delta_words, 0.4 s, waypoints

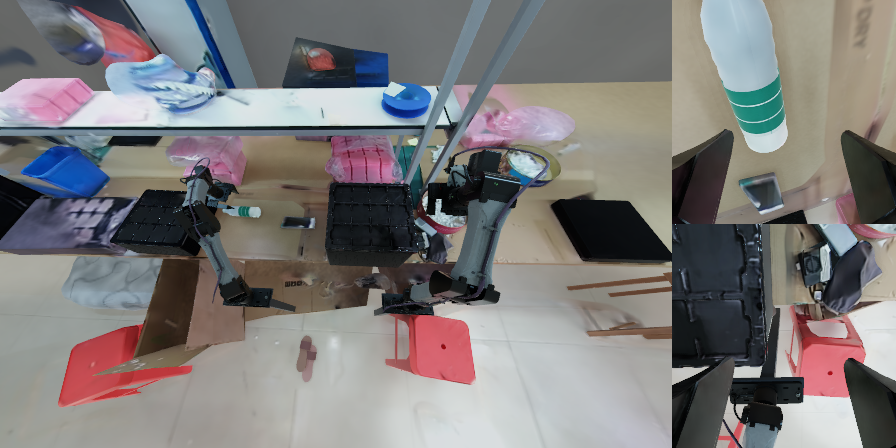R 343 571 339, 4 89 46, 100 -1 -6, 87. L -611 856 613, -8 95 29, 19 -27 94, 87. Camera 1740, -3 88 46, 100 4 0

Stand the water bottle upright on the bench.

R right 0 tipaway 0 open 1 L right 12 down 29 near 22 tipnear 7 ccw 4 tipright 12 open 1
